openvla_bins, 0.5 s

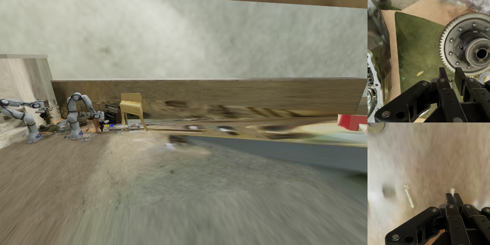R -1402 141 2918, -6 97 25, 7 25 -96, 5. L -2391 -53 2935, 0 93 36, -98 7 -18, 17. Camera 1229, 0 -93 -36

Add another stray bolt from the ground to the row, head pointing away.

89 32 130 126 161 133 0 128 128 128 128 128 128 50
